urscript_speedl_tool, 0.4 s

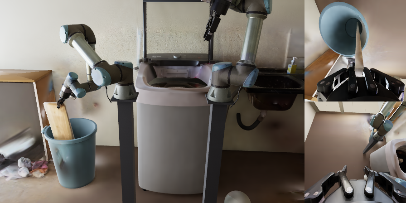R 247 161 1208, -33 94 3, 7 -1 100, 66. L -727 775 1893, -50 84 20, -13 16 -98, 21. Camera 600, 0 36 93, 100 0 0

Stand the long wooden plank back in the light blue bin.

speedl(in_tool([0.000, 0.000, 0.000, 0.00, 0.00, 0.00]), a=5) # right
rq_move(63) # right
speedl(in_tool([0.027, 0.045, -0.011, 0.05, -0.04, -0.02]), a=5) # left
rq_move(255) # left
